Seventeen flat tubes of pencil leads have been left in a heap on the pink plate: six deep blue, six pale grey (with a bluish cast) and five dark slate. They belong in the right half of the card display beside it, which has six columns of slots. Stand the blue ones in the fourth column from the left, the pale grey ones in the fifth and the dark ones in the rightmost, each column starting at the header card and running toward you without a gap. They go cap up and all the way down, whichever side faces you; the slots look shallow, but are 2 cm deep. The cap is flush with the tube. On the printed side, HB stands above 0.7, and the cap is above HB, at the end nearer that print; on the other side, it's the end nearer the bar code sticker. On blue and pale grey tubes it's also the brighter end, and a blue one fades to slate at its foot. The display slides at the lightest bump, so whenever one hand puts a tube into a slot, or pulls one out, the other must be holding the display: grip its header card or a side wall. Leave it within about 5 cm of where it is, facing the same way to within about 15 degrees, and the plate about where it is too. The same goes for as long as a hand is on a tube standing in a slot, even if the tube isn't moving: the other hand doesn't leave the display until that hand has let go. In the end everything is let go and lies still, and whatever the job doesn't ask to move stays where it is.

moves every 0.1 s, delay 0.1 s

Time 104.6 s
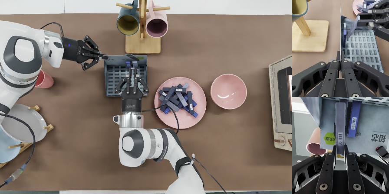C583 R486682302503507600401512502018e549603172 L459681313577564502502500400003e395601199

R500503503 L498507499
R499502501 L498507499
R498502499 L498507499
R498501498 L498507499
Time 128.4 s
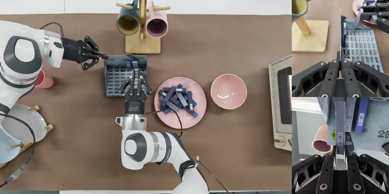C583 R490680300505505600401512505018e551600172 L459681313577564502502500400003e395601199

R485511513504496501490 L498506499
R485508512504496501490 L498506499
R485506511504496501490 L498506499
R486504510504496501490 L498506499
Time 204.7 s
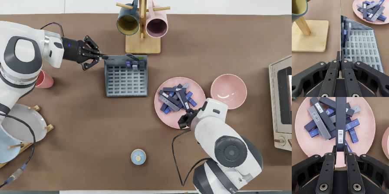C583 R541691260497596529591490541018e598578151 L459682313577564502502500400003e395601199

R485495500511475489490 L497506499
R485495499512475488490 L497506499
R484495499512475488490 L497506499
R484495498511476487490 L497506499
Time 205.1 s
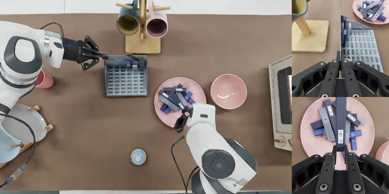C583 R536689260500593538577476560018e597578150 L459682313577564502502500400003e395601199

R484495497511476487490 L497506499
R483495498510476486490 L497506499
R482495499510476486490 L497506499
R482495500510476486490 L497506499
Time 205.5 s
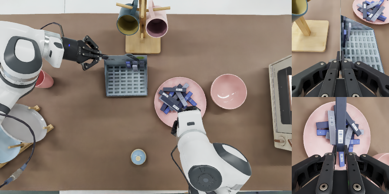C583 R532687260503589546557461572018e597578150 L459682313577564502502500400003e395601199

R481494501510476485490 L497506499
R481494501510477484490 L497506499
R480495501510477484490 L497506499
R480496502509477483490 L497506499
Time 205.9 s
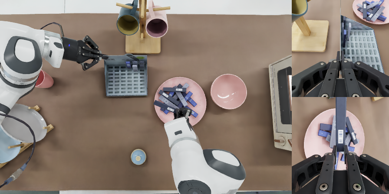C583 R528685259504584554533448579018e596578149 L459682313577564502502500400003e395601199

R480496502509478482490 L497506499
R480497503509478481490 L497506499
R479498503509479481490 L497506499
R478500504508479480490 L497506499
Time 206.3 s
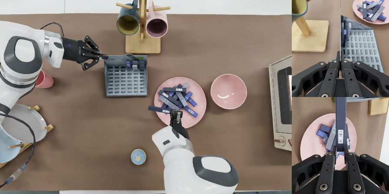C583 R524682259506579561507439579018e595578149 L459682313577564502502500400003e395601199

R477501504508479480490 L497506499
R476502505508479479490 L497506499
R475503506508480479490 L497506499
R474504506507480479490 L497506499
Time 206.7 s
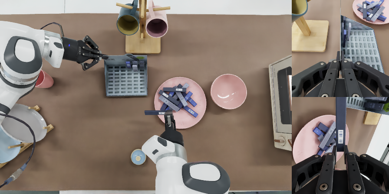C583 R520679259508573568479435573018e594578149 L459682313577564502502500400003e395601199

R473504506507480479490 L497506499
R473505506507480478490 L497506499
R473505506508481478490 L497506499
R473505505507481477490 L497506499
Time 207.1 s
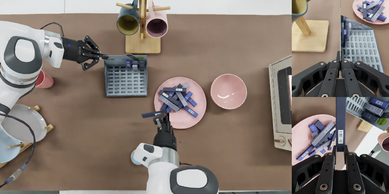C583 R515677259511567574454438563018e591578150 L459682313577564502502500400003e395601199

R472504505507481477490 L497506499
R472504505507482477490 L497506499
R472504505507482477490 L497506499
R471504505507483476490 L497506499
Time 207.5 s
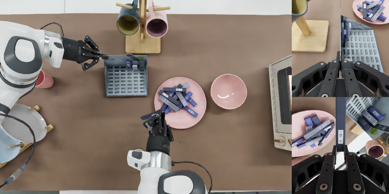C583 R511676259513560579431448551018e588579151 L459682313577564502502500400003e395601199

R471505505507483476490 L497506499
R470505505506483476490 L497506499
R470505505506483476490 L497506499
R470505505506484475490 L497506499
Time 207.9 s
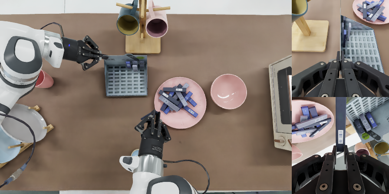C583 R506674259515552584414464538018e585579153 L459682313577564502502500400003e395601199

R470505505506484475490 L497506499
R469505505506485475490 L497506499
R469505505506485475490 L497506499
R468505505506486474490 L497506499
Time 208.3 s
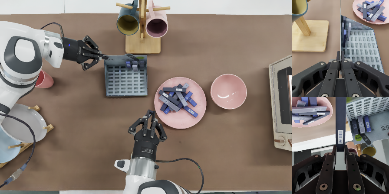C583 R502671259517545588404486525018e581580154 L459682313577564502502500400003e395601199

R468506504506486474490 L497506499
R468506504506486474490 L497506499
R467506504506487474490 L497506499
R468506505506487474490 L497506499
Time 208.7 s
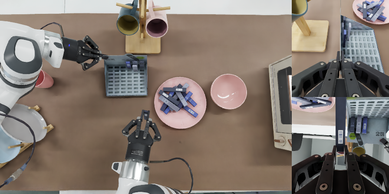C583 R498670259518536591402511515018e577582156 L459682313577564502502500400003e395601199

R467506504506488474490 L497506499
R471508504504490481490 L497506499
R472508504504491483490 L497506499
R473508504504491483490 L497506499
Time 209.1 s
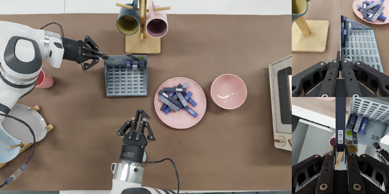C583 R493668260520529594406533509018e573583157 L459682313577564502502500400003e395601199

R474507504504491483490 L497506499
R473508503504492483490 L497506499
R473508503504492484490 L497506499
R472508503504492484490 L497506499
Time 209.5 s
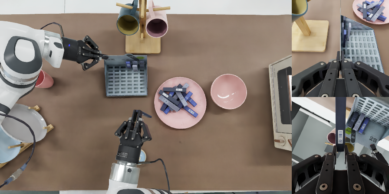C583 R491667260520524595413548507018e570585158 L459682313577564502502500400003e395601199

R474509503504492486490 L497506499
R477510504503493491490 L497506499
R480511504502494495490 L497506499
R482511503502494497490 L497506499
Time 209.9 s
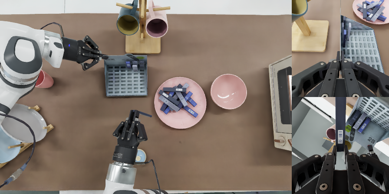C583 R488666260521520596419558505018e568586159 L459682313577564502502500400003e395601199

R482511503502495498490 L497506499
R483511503502495498490 L497506499
R485511503502496499490 L497506499
R489509502501497500490 L497506499
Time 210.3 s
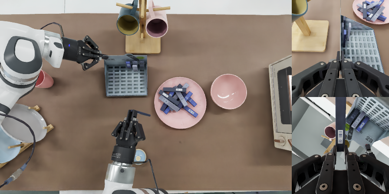C583 R486667260518519597420560504018e567587160 L459682313577564502502500400003e395601199

R494505502 L497506499
R498501501 L497506499
R501498500 L497506499
R502498500 L497506499
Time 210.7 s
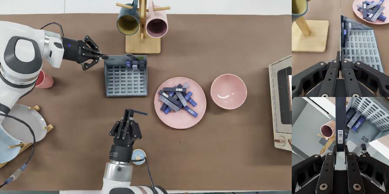C583 R483669261517518597421561503018e564588161 L459682313577564502502500400003e395601199

R502498500 L497506499
R503498500 L497506499
R503498500 L497506499
R503499499 L497506499
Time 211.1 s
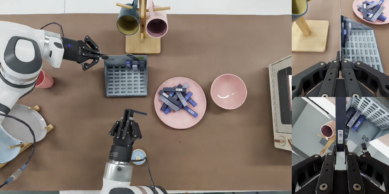C583 R483669261517518597420560503018e564588161 L459682313577564502502500400003e395601199

R502499499 L497506499
R502498498 L497506499
R502498498 L497506499
R502498499 L497506499
R502499499 L497506499
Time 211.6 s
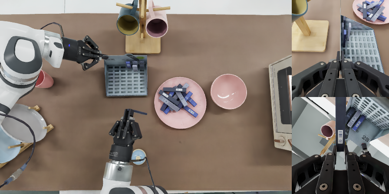C583 R483669261517518597420559503018e565588162 L459682313577564502502500400003e395601199

R502500499 L497506499
R502501499 L497506499
R502501499 L497506499
R502501499 L497506499
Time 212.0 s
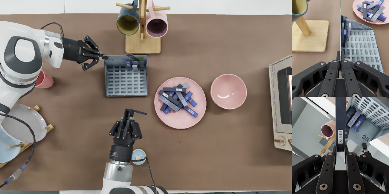C583 R484669261516518597419559503018e565588161 L459682313577564502502500400003e395601199

L497506499
L497506499
L497506499
L497506499
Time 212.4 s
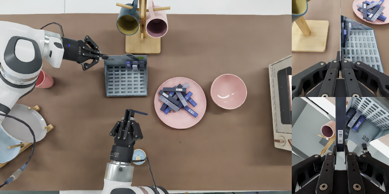C583 R484669261516518597420559503018e565587161 L459682313577564502502500400003e395601199

L497506499
R503496512504499506490 L497506499
R507492524507498513490 L497506499
R512490535509497519490 L497506499
R516489540510497522490 L497506499
R517488540510497523490 L497506499
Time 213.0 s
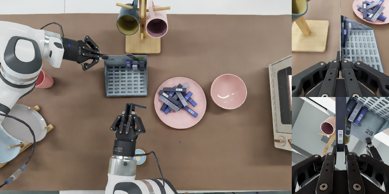C583 R485666267512513599413548504018e566587163 L459682313577564502502500400003e395601199

R516487538510496524490 L497506499
R514487537510495524490 L497506499
R513486537510495524490 L497506499
R513486537509495524490 L497506499
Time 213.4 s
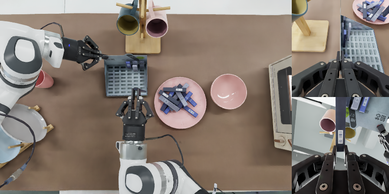C583 R490663280505503600403525504018e569587165 L459682313577564502502500400003e395601199

R512487538509495524490 L497506499
R507493537506496516490 L497506499
R502500536504498509490 L497506499
R496511533502500504490 L497506499
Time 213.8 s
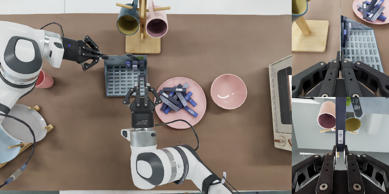C583 R496658290499496600400505500018e570587168 L459682313577564502502500400003e395601199

R491518532501500503490 L497506499
R488528528 L497506499
R487534526 L497506499
R488537523 L497506499
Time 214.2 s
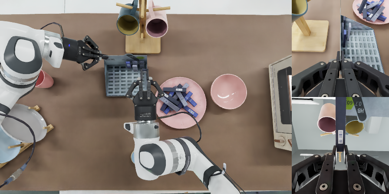C583 R497662295499496600400503499018e569589171 L459682313577564502502500400003e395601199

R488536521502501500490 L497506499
R489525518 L497506499
R489521516503502499490 L497506499
R489518515503502498490 L497506499
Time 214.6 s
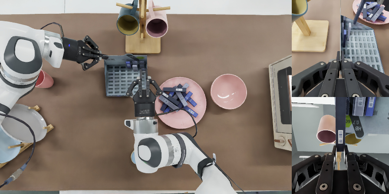C583 R496672298498498600400504499018e565593176 L459682313577564502502500400003e395601199

R489516515504502497490 L497506499
R489515514504502496490 L497506499
R489514514504502495490 L497506499
R489512514504502494490 L497506499
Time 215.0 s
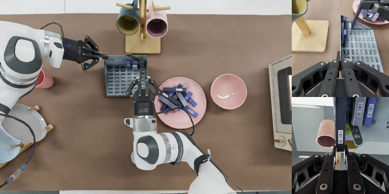C583 R496677299499498600400506499018e562596178 L459682313577564502502500400003e395601199

R489509513504502494490 L497506499
R489509512504502495490 L497506499
R490509511504502495490 L497506499
R490509510504502496490 L497506499
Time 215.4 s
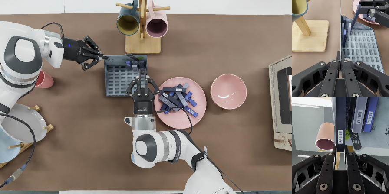C583 R495680300499498600400509500018e561598179 L459682313577564502502500400003e395601199

R491507510504502496490 L497506499
R491504509504502496490 L497506499
R491503509504502497490 L497506499
R492501508504502497490 L497506499
